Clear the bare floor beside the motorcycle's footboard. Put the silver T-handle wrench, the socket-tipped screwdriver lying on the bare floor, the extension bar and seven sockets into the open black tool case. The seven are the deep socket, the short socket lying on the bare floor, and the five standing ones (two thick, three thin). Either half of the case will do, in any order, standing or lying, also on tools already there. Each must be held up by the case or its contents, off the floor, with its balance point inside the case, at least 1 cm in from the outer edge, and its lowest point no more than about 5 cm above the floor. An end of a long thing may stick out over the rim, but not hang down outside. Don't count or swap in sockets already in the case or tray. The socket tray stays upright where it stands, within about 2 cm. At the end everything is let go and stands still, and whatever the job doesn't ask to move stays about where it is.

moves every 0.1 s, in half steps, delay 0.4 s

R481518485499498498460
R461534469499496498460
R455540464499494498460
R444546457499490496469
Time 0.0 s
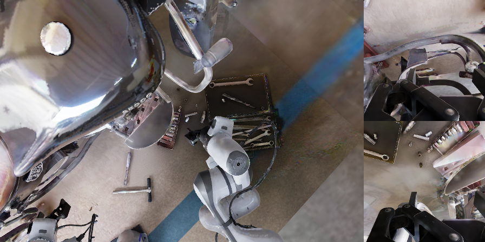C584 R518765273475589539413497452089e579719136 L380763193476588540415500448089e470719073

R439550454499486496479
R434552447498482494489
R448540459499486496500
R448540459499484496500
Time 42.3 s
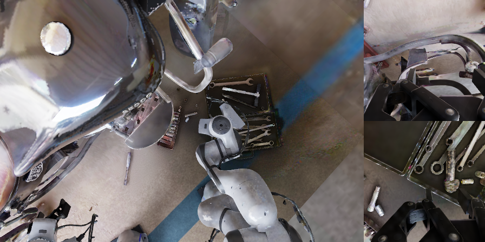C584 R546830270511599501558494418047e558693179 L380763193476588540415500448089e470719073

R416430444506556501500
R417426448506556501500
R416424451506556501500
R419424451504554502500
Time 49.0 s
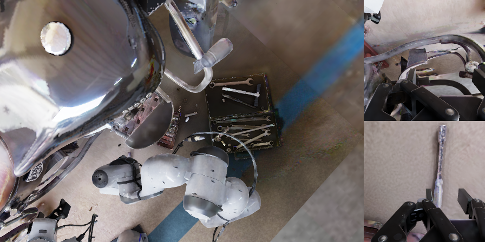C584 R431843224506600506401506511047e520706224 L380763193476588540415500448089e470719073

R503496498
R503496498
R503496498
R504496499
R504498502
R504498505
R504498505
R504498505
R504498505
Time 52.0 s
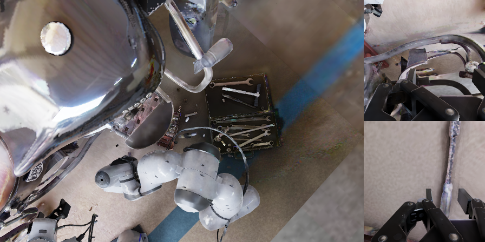C584 R433854226511599510401509511047e514711227 L380763193476588540415500448089e470719073

R489512489492500506500
R490510487494500505500
R490510487494500505500
R490510487494500505500
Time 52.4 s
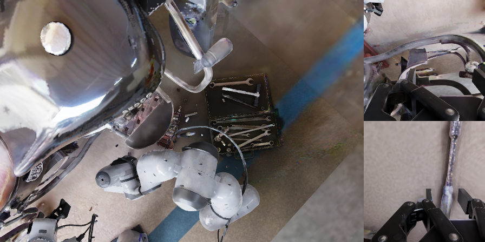C584 R433856226510599511401509511047e513712228 L380763193476588540415500448089e470719073

R492512486494500505500
R492512486494500505500
R493510488494500505500
R494508489495500504500
R493508491495500504500
R494508489495500504460
R494508489495500504460
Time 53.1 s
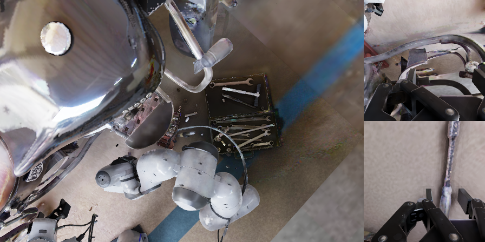C584 R433856226510599510401509511047e512712228 L380763193476588540415500448089e470719073

R494508489495500504460
R493508491495500504466
R494506492495500504476
R497506492495500504482
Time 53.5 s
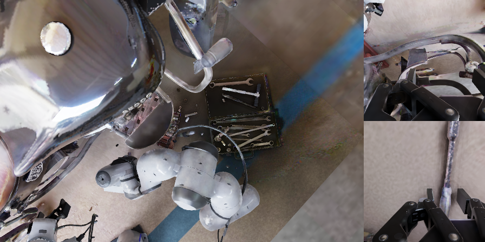C584 R433857226510599510401509511039e512712229 L380763193476588540415500448089e470719073

R497506492495500504482
R497506492495500504482
R497506492
R497506492
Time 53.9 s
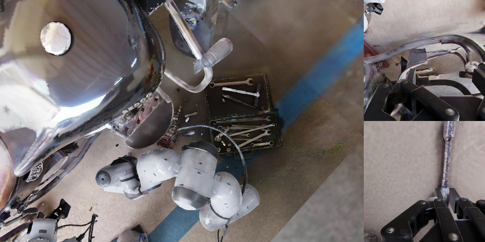C584 R432857225509599509401508511018e512712229 L380763193476588540415500448089e470719073

R497506492
R499506493
R499506493
R499506493
R499506493
R499506493
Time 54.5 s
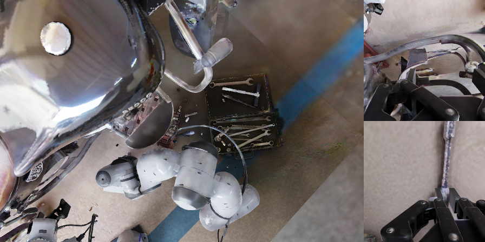C584 R432857225509599509401508511018e512712229 L380763193476588540415500448089e470719073

R499506493
R501506492
R501506492
R501506492
R501506492496498501514
R501506492496498501510
R501506492496498501510
R505506496
R506502501
R505498504
R505496504
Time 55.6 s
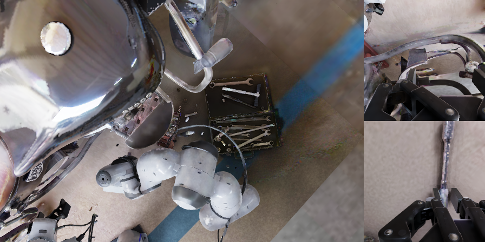C584 R431857225508599508401507511026e512712229 L380763193476588540415500448089e470719073

R504496505
R504496505
R504496505
R504496505
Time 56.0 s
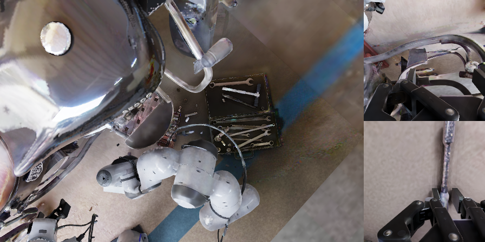C584 R431858224507599507401507511028e512713230 L380763193476588540415500448089e470719073

R504496505
R504496505
R505496504
R504496502
R504496502
R503496500
R503496500502500499472
R503496500502502499472
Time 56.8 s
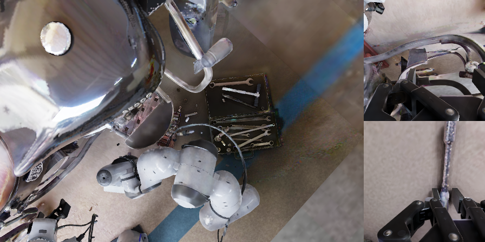C584 R432858224508599507401507510028e512713230 L380763193476588540415500448089e470719073

R503496500502502499475
R503496500502502499481
R503496500502502499482
R503496500502502499482
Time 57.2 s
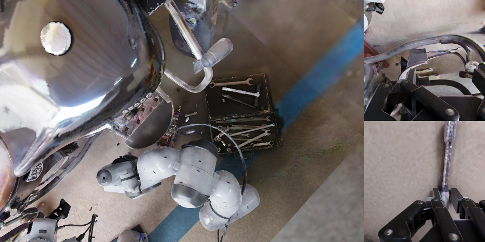C584 R432858224508599507401507510022e512713230 L380763193476588540415500448089e470719073

R503496500
R503496500
R503496500
R503496500
R503496500
R503496500
R503496500
R504496499
R503498498
R503498498
R502500496
R502500496
R502500496
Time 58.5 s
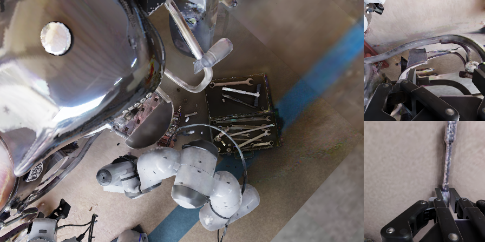C584 R432858225508599507401507511018e512713229 L380763193476588540415500448089e470719073

R502500496
R502500496
R502500496
R502500496
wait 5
R499462498
R498424497
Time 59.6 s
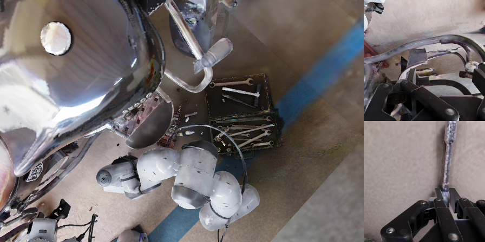C584 R432857224508599507401507511018e512712229 L380763193476588540415500448089e470719073

R512390503
R531370517501498502490
R571374536503500500490
R605384550506504501490
R625400560507508499490
R604430556512504499490
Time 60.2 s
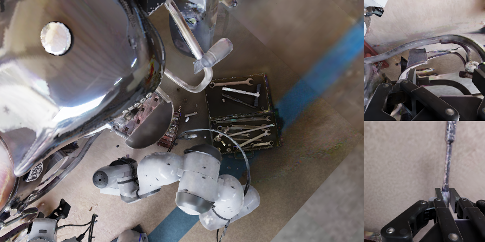C584 R431848222508600505401508513018e516708224 L380763193476588540415500448089e470719073

R606428565517506499490
R610420567518508501490
R620406567514512502490
R624394568514512502490
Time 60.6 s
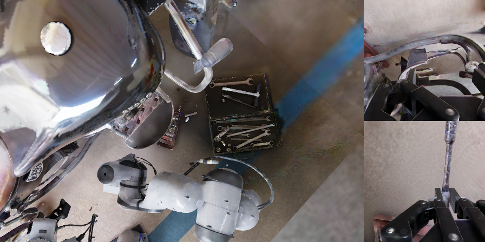C584 R442833224508600499402509518018e529696204 L380763193476588540415500448089e470719073

R625390563511512501490
R626394554510512503490
R626398549507514502490
R627404546504514502490
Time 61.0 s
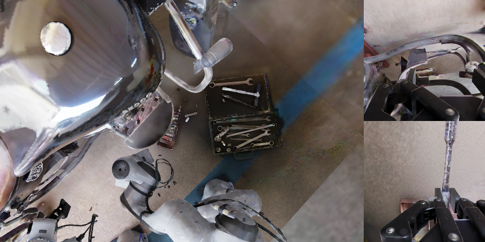C584 R459824232510599502404509527018e536694176 L380763193476588540415500448089e470719073

R628408545502514503490
R617426541501510502490
R610444541503508500490
R607460544503508498490
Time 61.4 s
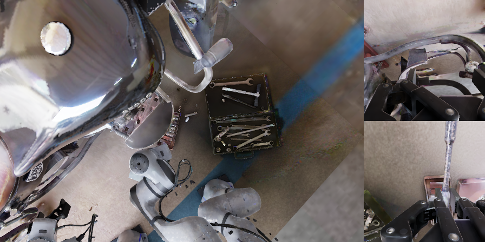C584 R478809240511599504408508538018e546699156 L380763193476588540415500448089e470719073

R582474538502504496490
R583486539501504494490
R589496543501504494490
R601502546501506494490
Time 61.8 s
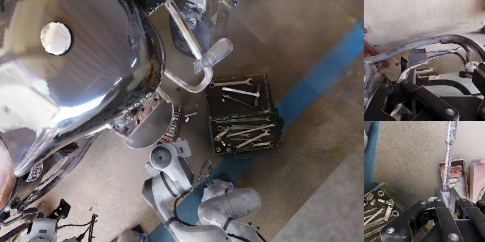C584 R494799244508600503412506546018e553705145 L380763193476588540415500448089e470719073

R585502541501504494490
R585512541501504494490
R586520542502504496490
R594530546502506496490
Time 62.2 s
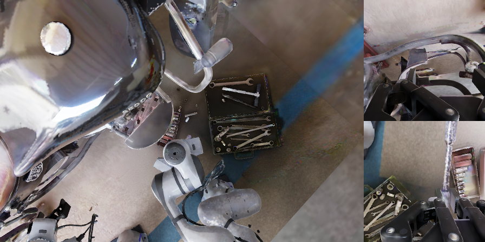C584 R504797248508600503414505551018e553708141 L380763193476588540415500448089e470719073

R578526546505504496490
R578532546505504496490
R580538547504504495490
R588546551504504495490
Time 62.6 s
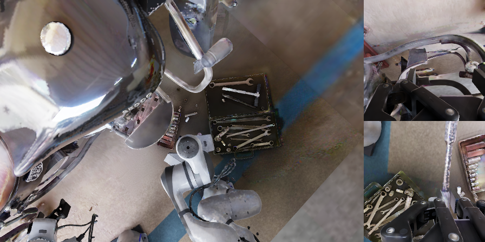C584 R515800251509600501417507556018e551708140 L380763193476588540415500448089e470719073

R574538546
R576542545500502497490
R577544547500504497490
R586550549500506497490
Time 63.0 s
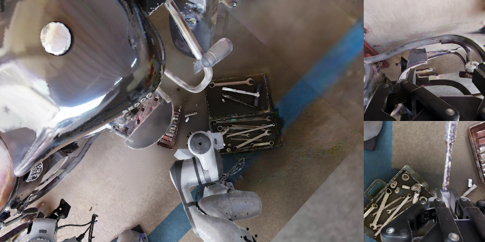C584 R525805254509600502421506561018e548708141 L380763193476588540415500448089e470719073

R573542545
R574544544499502496490
R578546546499504496490
R588552548499504496490
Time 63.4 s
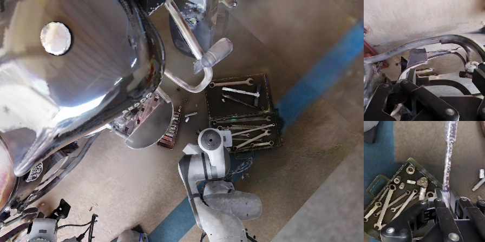C584 R535811258509600502424505565018e545706144 L380763193476588540415500448089e470719073

R575546541
R577548541498502497490
R580552544498504497490
R590556547499506498490
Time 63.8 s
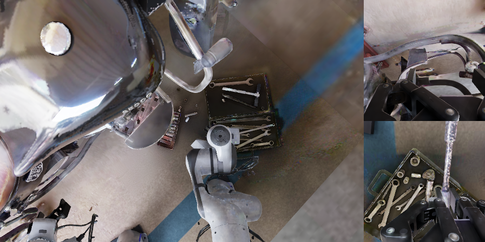C584 R544817261510600502428506570018e542702151 L380763193476588540415500448089e470719073

R575548541
R576550542497502500490
R578552546496500498490
R588556551498502497490
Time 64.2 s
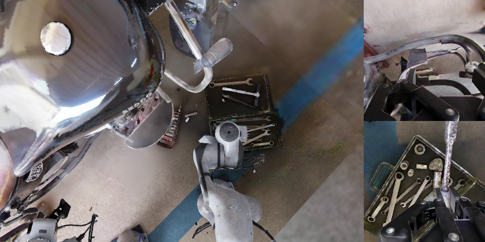C584 R554823265510599502432506574018e540697162 L380763193476588540415500448089e470719073

R574548546
R568556546
R563558545498498501490
R559560543
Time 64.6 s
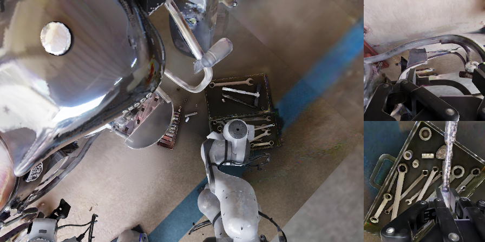C584 R563829267511599501436506577018e541694173 L380763193476588540415500448089e470719073

R555558538
R545548536
R534544531
R525540529
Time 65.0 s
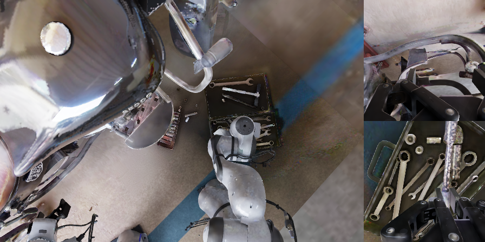C584 R571835270511599501438507578018e544692186 L380763193476588540415500448089e470719073

R520538525
R518536524
R518536524
R517536522
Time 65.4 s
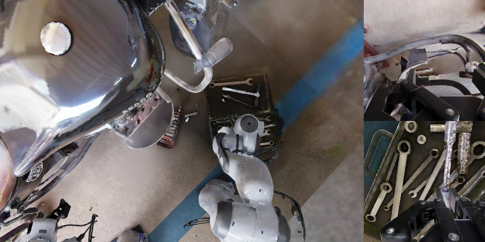C584 R576841272511599500438507578018e548692196 L380763193476588540415500448089e470719073

R517536522
R516530521
R516524521
R514518522
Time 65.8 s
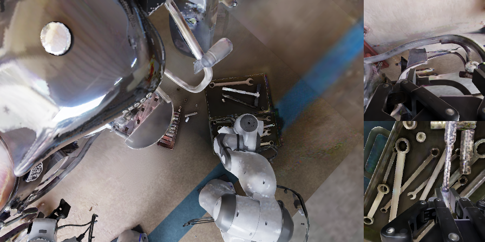C584 R576844272511599500438507578018e551692200 L380763193476588540415500448089e470719073

R514516522
R513514520
R515514519500496500514
R513514517500496500513
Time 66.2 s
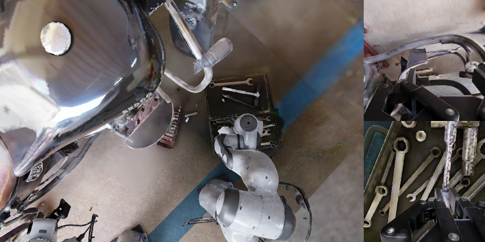C584 R577846273511599499438507578018e553693203 L380763193476588540415500448089e470719073

R513514517500496500513
R513514517500496500505
R512516516
R512516516
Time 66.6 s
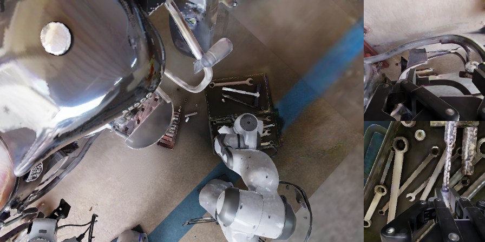C584 R577846273511599499438507578022e553693204 L380763193476588540415500448089e470719073

R511516514
R509514511
R509512511
R506510508
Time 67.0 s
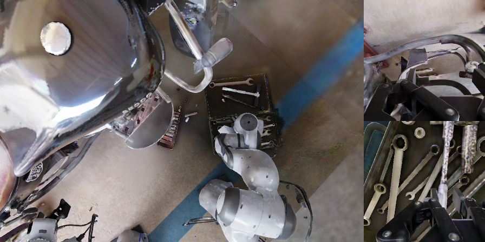C584 R577846274511599500438507578031e553693204 L380763193476588540415500448089e470719073

R505508506
R503506508
R505506506
R505506506
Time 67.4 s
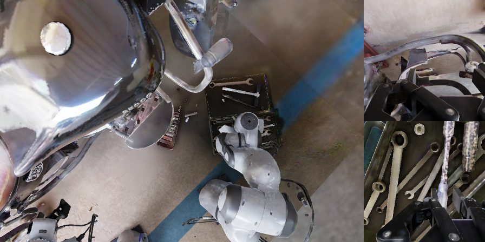C584 R578847274511599499437508578031e554693206 L380763193476588540415500448089e470719073

R504506505
R504506505
R504506505
R504506505
R504506505
R504506505
R502506503
R502504503
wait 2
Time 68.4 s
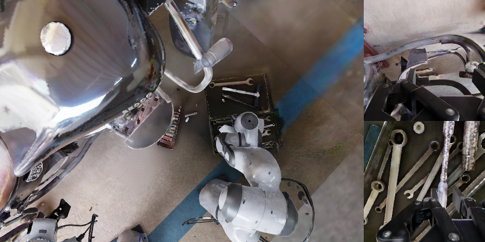C584 R578848275511599500437507577031e555693206 L380763193476588540415500448089e470719073

hold
hold
hold
R493472501
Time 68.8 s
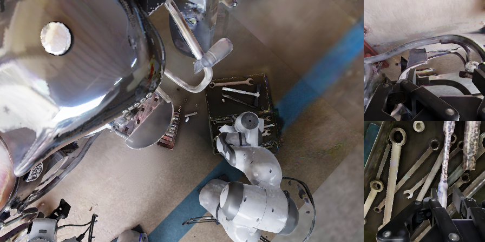C584 R579848275511599500437507577031e555694207 L380763193476588540415500448089e470719073

R487446503
R461436515502492499510
R434432523505482496510
R429442517505480496508
R419458517506474495500
R417472514509468495500
R429482507508472497500
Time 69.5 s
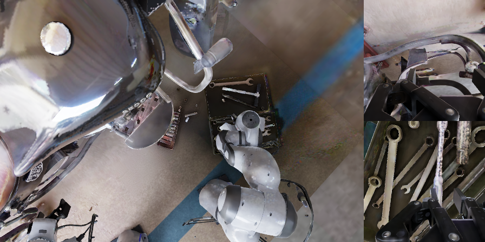C584 R577844278511599502437505577037e553693205 L380763193476588540415500448089e470719073

R424488513511468494500
R421490518515464493500
R431492515512468493500
R425498518514468495500
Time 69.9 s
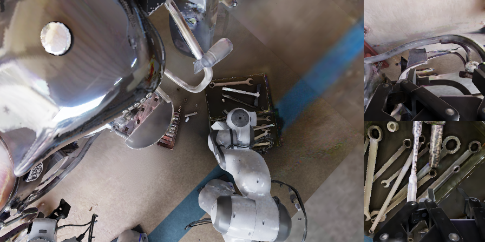C584 R567839284512599508428503570041e549692200 L380763193476588540415500448089e470719073

R420502521515468493500
R431506518514472495500
R429510522512472496500
R426512529513470497500
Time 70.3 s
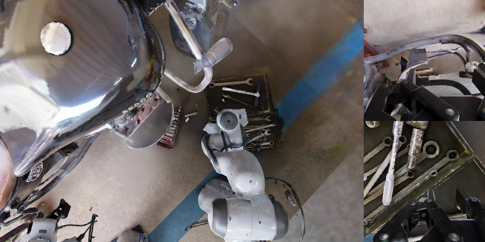C584 R557838289513598517418501557041e547692200 L380763193476588540415500448089e470719073

R436510532513474497500
R429512540513472497500
R427512544513472497500
R427510544513474500500
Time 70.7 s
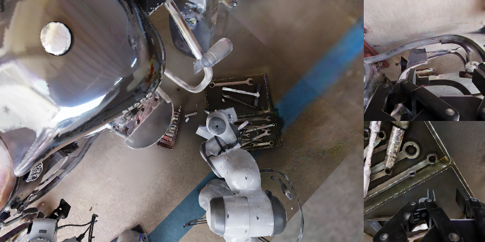C584 R546838292513596526410501543041e546693203 L380763193476588540415500448089e470719073

R433510541510480500500
R443508537507486499500
R452508532506490498500
R458506527505494496500
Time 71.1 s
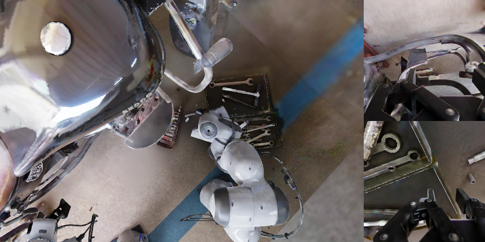C584 R537840296511593535404500529041e549694209 L380763193476588540415500448089e470719073

R464504523504494495500
R468502520504496495500
R471502518504496495500
R472502516505496494500
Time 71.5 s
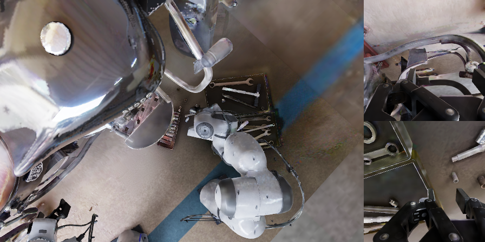C584 R530841300506592539402498521041e553696216 L380763193476588540415500448089e470719073

R473502514505496494500
R474500512504496495500
R480498510504498495500
R486498508504500495500
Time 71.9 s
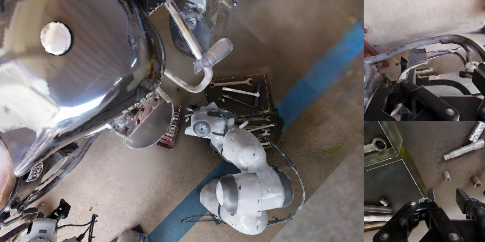C584 R526842302505592540402498519041e554697219 L380763193476588540415500448089e470719073

R489498506504500495500
R491498505504500495500
R491496505
R491496505
